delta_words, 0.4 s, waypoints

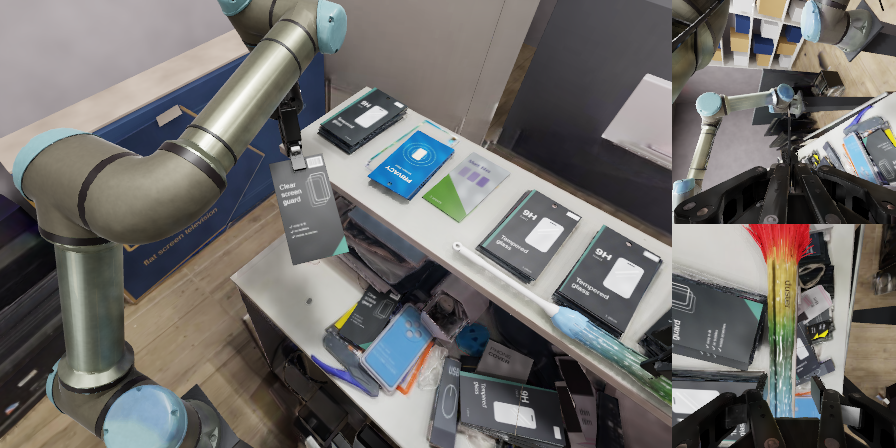R 423 505 158, -5 100 4, -68 0 -74, 51. L -70 490 491, 25 34 -91, -9 94 33, 3. Camera 913, 0 81 59, 100 0 0

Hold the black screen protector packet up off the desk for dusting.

R left 2 up 3 tipaway 0 L right 0 tipaway 0 close 3
